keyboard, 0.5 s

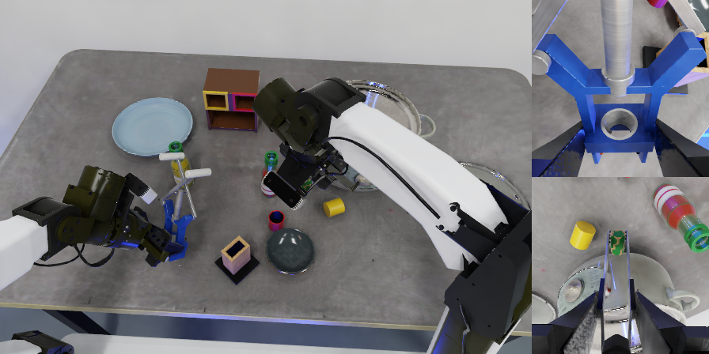R 95 534 410, 18 90 39, -72 -15 68, 27. L -168 644 313, 54 81 22, 69 -28 -66, 46. Camera 726, 1 81 58, 100 -1 0

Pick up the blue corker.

R> a24 f38 s41 k3 e6 l2 x27 L> a3 r8 s5 i14 e3 l8 x46
